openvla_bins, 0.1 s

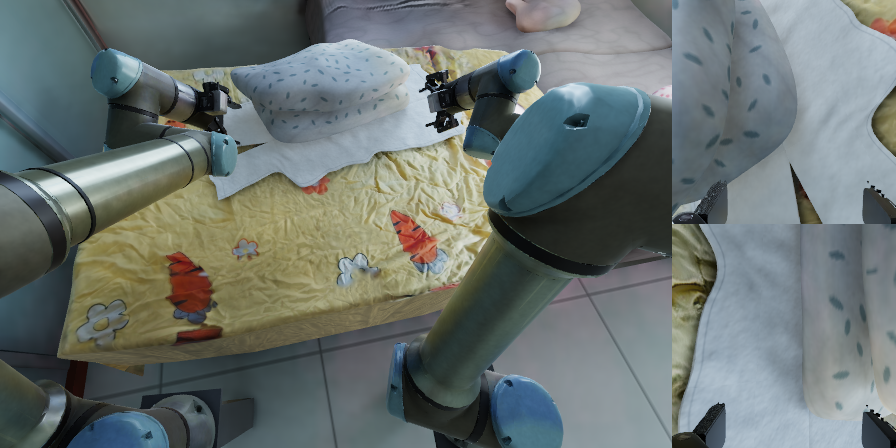R 252 -326 861, -30 -15 94, -30 -92 -24, 87. L -253 -252 785, 36 -2 93, -1 100 3, 87. Camera 751, 4 -46 -89

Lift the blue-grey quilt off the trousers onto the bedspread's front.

123 125 127 143 122 131 254 114 116 131 141 140 135 255
